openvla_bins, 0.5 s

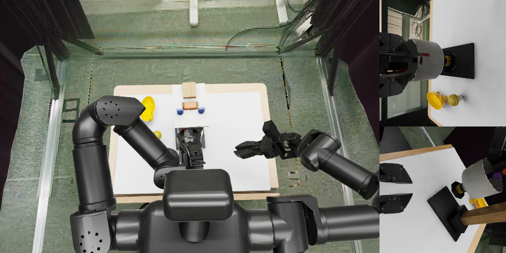R 206 104 1217, -74 18 64, 37 -70 62, 20. L -5 27 1115, -5 -44 90, -100 6 -3, 33. Camera 1334, 1 -34 -94

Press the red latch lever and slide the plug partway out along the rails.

128 128 128 128 128 128 47 128 124 129 128 128 128 52
